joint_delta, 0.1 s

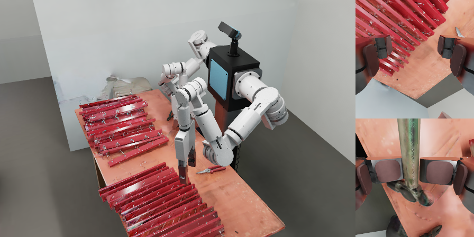R joints 150 -101 34 98 -121 121 10, 257 -65 48, 0 13 -99, 97 -23 -2, 0. L joints -148 -74 113 -107 -70 148 -22, 436 430 204, -9 -2 -100, -67 -73 7, 102. Camera 871 1474 1298, -28 -78 -56, -94 34 0

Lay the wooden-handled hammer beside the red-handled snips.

R511488490479503486457500
